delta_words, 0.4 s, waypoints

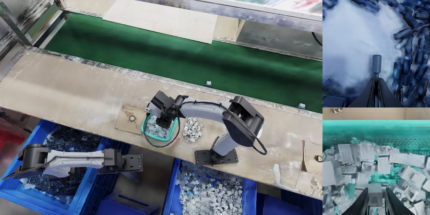R -4 840 362, -31 94 13, 36 -1 93, 20. L -491 1094 188, -32 88 36, 72 -2 69, 7. Camera 889, 0 89 46, 100 0 0

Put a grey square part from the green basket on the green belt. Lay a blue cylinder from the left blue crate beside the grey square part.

R right 4 up 60 away 19 tipaway 5 ccw 1 tipleft 9 close 20 L left 5 up 90 away 6 tipaway 1 cw 5 tipleft 4 close 7
